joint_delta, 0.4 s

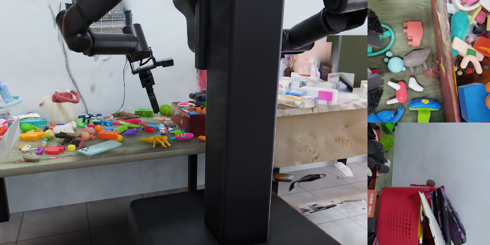R joints 72 -6 -7 -149 -9 -2 5, 265 -231 287, 95 13 -28, 13 -99 -1, 82. L joints -33 49 -67 -124 -17 55 -59, 325 113 93, 4 -27 -96, -99 13 -8, 38. Camera -1040 453 405, 91 -31 -26, -32 -95 0

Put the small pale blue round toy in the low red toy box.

L444468435548463459442501
